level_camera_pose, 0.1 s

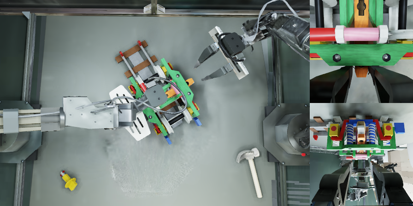R 137 685 175, -74 50 -45, 51 0 -86, 35. L -43 746 66, 24 96 14, 52 0 -86, 20. Camera 845, 1 99 13, 100 -1 0
R534671294426550455551500414035 L489686266524596514552500414020

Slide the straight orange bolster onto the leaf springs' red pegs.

R534671294426550455551499414036 L489687266524596514552500415000
